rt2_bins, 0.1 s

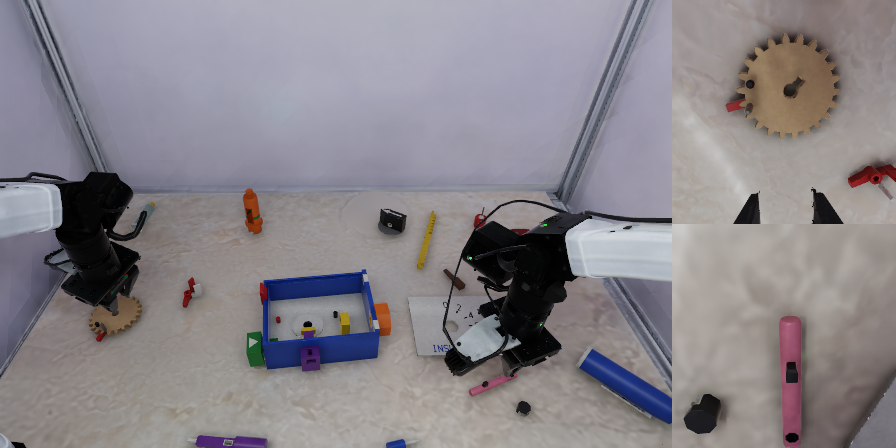R 213 -246 70, 0 0 -100, 93 37 0, 31. L 323 384 90, 17 11 -98, 91 -39 12, 27. Camera -169 10 665, 77 0 -64, 0 -100 0

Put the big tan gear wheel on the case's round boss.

0 128 128 128 128 128 128 174 129 131 128 128 130 137 184
